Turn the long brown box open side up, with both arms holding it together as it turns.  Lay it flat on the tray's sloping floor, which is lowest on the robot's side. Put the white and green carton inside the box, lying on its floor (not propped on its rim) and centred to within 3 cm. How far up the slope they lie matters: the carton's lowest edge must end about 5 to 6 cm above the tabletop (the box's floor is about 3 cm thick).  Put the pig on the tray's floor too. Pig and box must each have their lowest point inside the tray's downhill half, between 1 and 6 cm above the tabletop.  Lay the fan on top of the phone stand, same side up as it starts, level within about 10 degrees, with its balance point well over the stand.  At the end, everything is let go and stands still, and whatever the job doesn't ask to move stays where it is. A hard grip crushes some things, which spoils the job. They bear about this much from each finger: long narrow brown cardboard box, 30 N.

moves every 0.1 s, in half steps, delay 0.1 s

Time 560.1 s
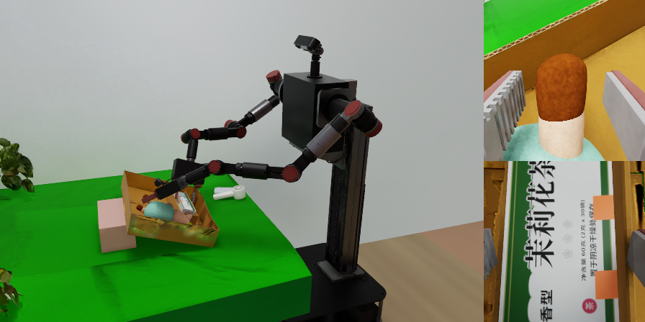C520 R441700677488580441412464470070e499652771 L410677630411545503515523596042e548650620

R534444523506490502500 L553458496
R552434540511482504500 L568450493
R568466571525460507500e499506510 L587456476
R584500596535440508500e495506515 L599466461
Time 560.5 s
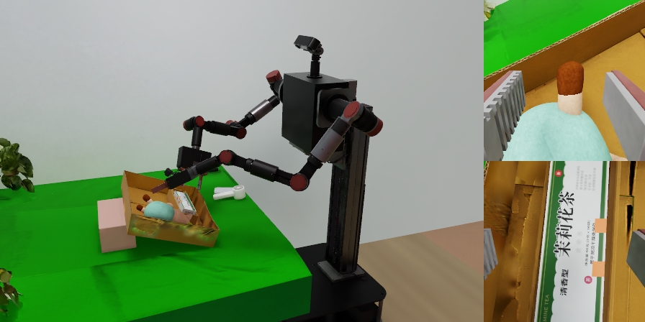C520 R452689685494585447420465451070e498653774 L424666628411545503515523596042e557657612

R587512606537434505500 L607482449
R587514608533430503500 L612490442
R586516610530428498500 L613496439
R583516606528430493500 L610494442
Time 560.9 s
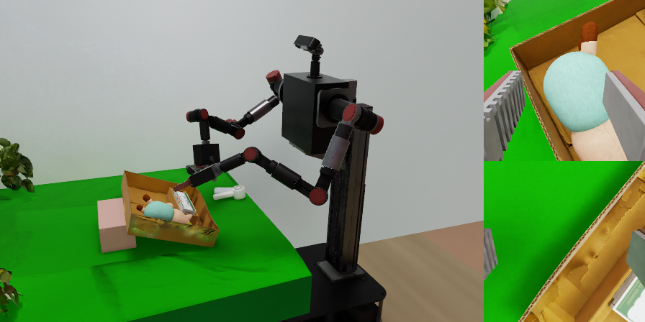C520 R468692706511595470452479415070e497654777 L444663619411545503515523596042e571664601

R584516604523430489500 L610492442
R582516602520430486500 L608492443
R570514589516442485500 L592496450
R558510574512452485500 L578498460
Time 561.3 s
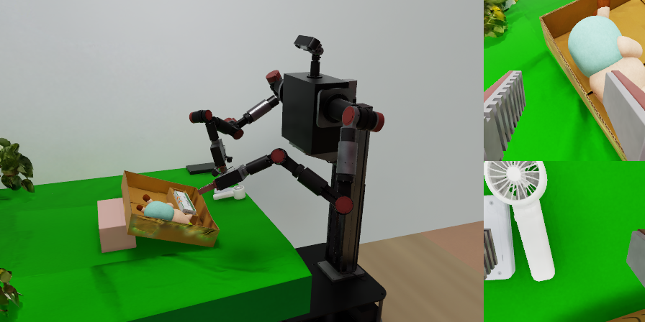C520 R486695728528596497502496400070e496656783 L467660607411545503515523596042e590666589

R533506539505474491500e511512506 L542500479
R509502510e510506497 L510502495
hold
hold
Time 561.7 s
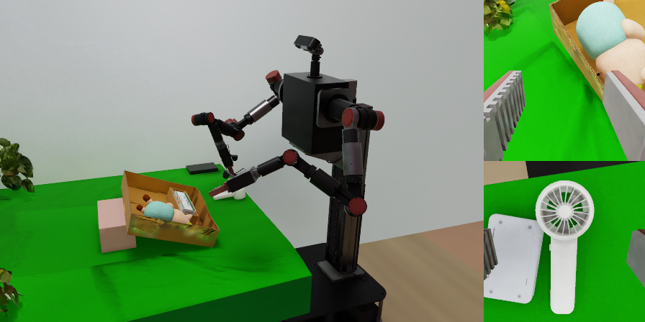C520 R492696735534594506518499402070e497659784 L474660602411545502514524596042e599665585

hold
R506518500
R512536502
R522558504
R528576504
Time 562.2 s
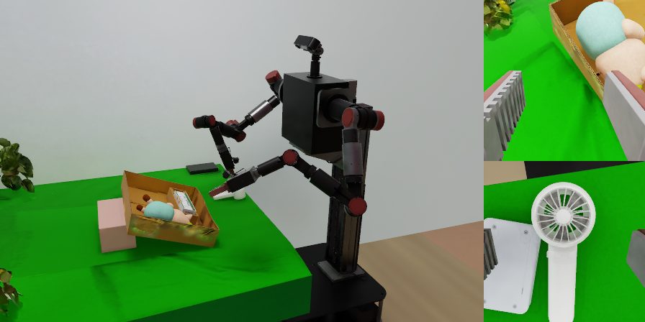C520 R494701735534594505518499402070e499661786 L474660602411545502514524596042e599665585

R526572505
R521562506
R518546504
R514532503
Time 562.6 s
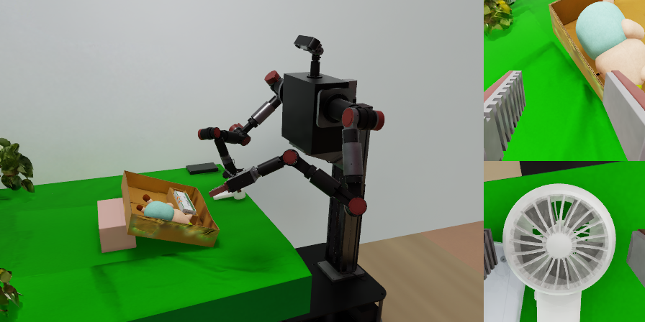C520 R499715736534594505518499402070e505667789 L474660602411545502514523596042e599665585

R506514502500500500493
R502504501500500500493
R500500500500500500487
R500500500500500500487
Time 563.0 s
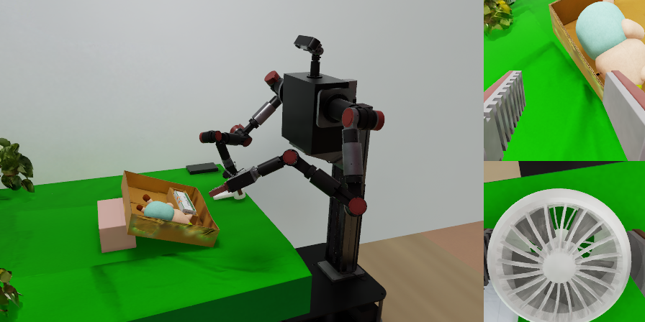C520 R500718736534594505518499402062e506668790 L474660602411545502514523596042e599665585

R500500500500500500487
R500500500500500500493
R500500500500500500493
R500500500500500500493
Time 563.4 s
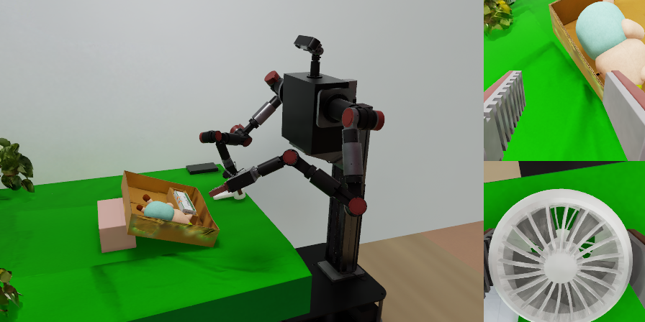C520 R500718736534594505518499402059e506668790 L474660602411545502514523596042e599665585

hold
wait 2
R501482498
R501466496
R493450513501506503490
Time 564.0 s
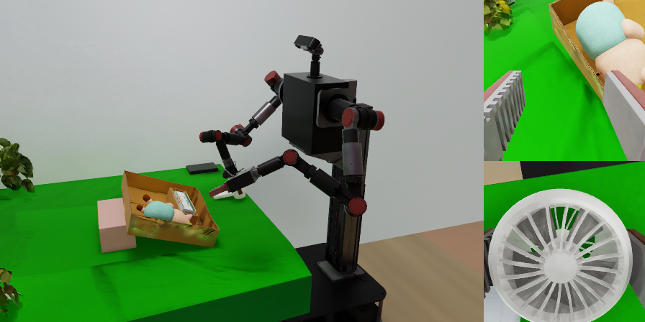C520 R500716736534594506518500402059e506668791 L474660602411545502514523596042e599665585

R484440528501510504490
R467464556498516506490
R455490577497522508490
R468520559501516504490
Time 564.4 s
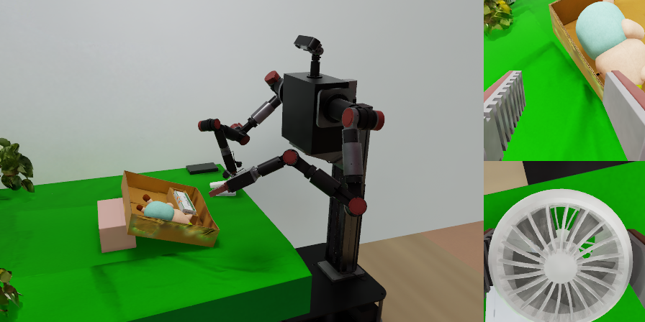C520 R495707744530595502509499400059e504668795 L474660602411545502514523596042e599665585

R485536529499508502490
R497534509
R501526504
R502512501
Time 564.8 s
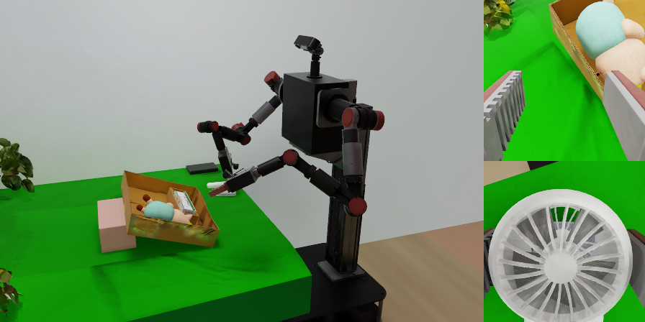C520 R492713751529596500502499400059e505670803 L474660602411545502514523596042e599665585

hold
hold
hold
R498500499500500500514
R500500500500500500512
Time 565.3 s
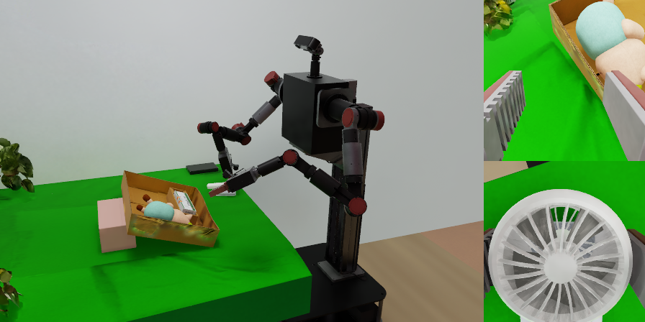C520 R492714750529596500503499400061e506670803 L474660602411545502514523596042e599665585

R500500500502500501507
hold
R497478501
R497458501
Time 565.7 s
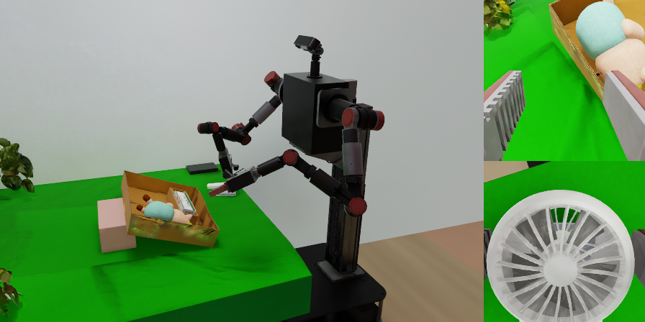C520 R492713750529596500503499400070e505670803 L474660602411545502514524596042e599665585

R492434506
R488416510
R480412527
R472416541
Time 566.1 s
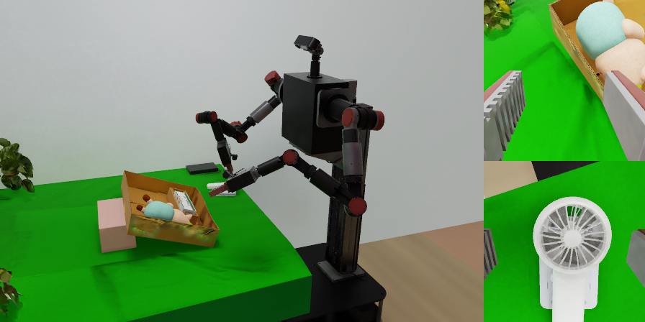C520 R490699753529596501503500400070e500666801 L474660602411545502514524596042e599665585

R482452526e465474519 Le500500500
R489470517e471478521
R493482513e481486517 Le500500500
R496494505e486490514 Le500500500
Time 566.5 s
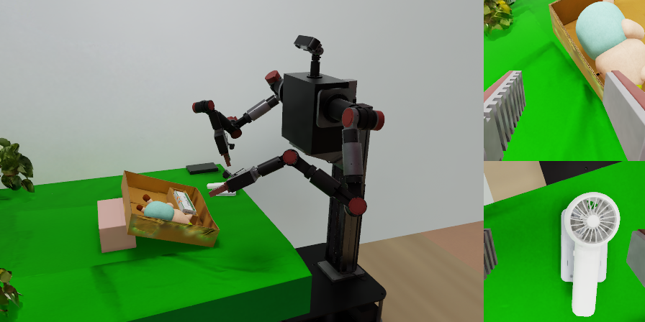C520 R486689758529596500503500400070e493661803 L474660602411545502514524596042e599665585

R493482513
R493482513
R497494503
hold
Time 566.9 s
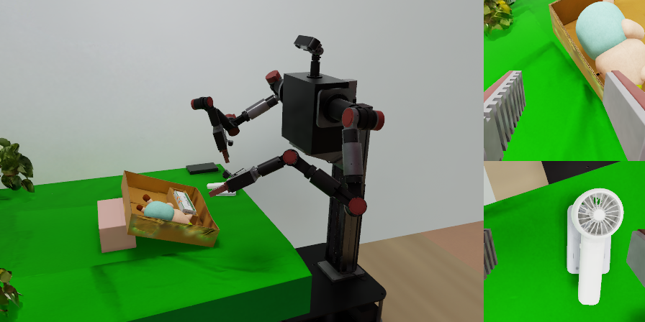C520 R485686760528596500503500400070e491658805 L474660602411545502514524596042e599665585

hold
hold
hold
hold
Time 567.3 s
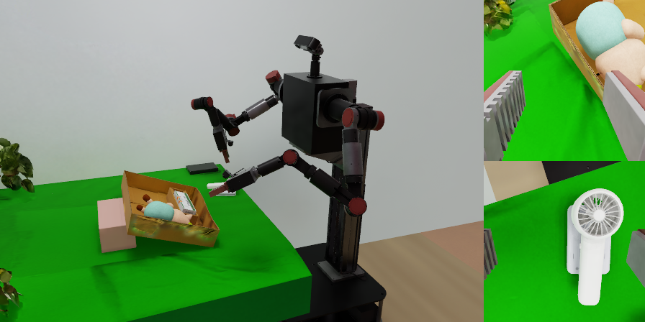C520 R485686760529596500503500400070e491659805 L474660602411545502514524596042e599665585

hold
hold
hold
hold
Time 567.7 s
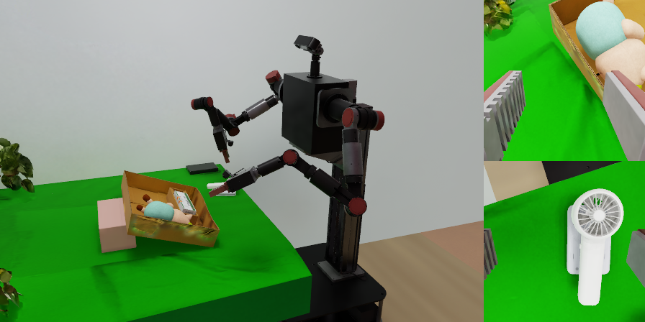C520 R485686760529596500503500400070e491659805 L474660602411545502514524596042e599665585

hold
hold
hold
hold
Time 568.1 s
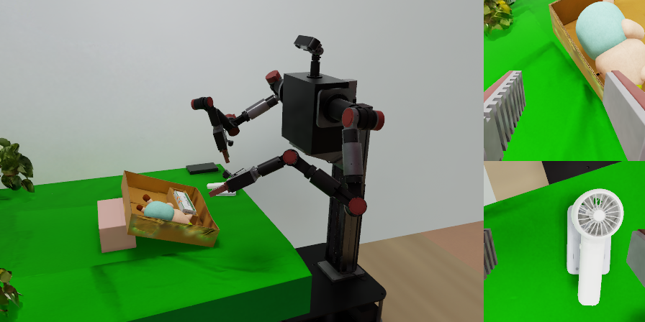C520 R485686760529596501503500400070e491659805 L474660602411545502514524596042e599665585

done
